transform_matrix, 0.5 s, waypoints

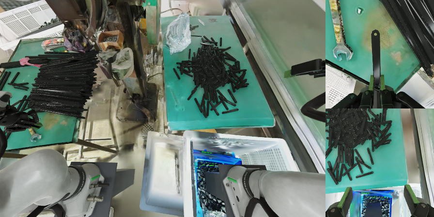R 346 -447 375, 45 -3 -89, 0 -100 3, 91. L 240 636 105, 4 -1 -100, 71 -71 4, 12. Camera 67 6 690, 43 0 -90, 1 -100 0
right matrix: 0.895 -0.001 0.446 0.346 0.012 -1.000 -0.027 -0.447 0.446 0.029 -0.895 0.375; gripper: 0.091
left matrix: 0.708 0.705 0.037 0.240 0.706 -0.708 -0.013 0.636 0.017 0.035 -0.999 0.105; gripper: 0.012

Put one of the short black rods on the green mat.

left matrix: 0.708 0.707 0.006 0.237 0.707 -0.708 -0.001 0.668 0.004 0.005 -1.000 0.021; gripper: 0.000
